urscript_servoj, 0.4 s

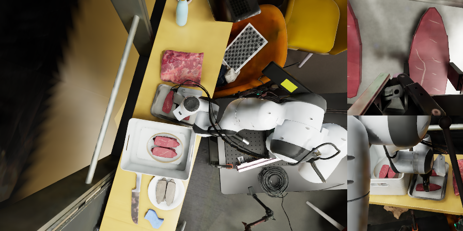R joints -29 37 6 -120 -9 157 -96, 525 -218 15, 0 -1 -100, -98 18 0, 56. Camera 603 -141 1175, 0 -3 -100, -100 2 0
servoj([-0.5094, 0.6373, 0.1048, -2.0986, -0.1494, 2.7423, -1.6757])
rq_move(94)

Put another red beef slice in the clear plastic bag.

servoj([-0.4919, 0.4244, 0.0992, -2.1463, -0.0667, 2.5792, -1.4464])
rq_move(153)
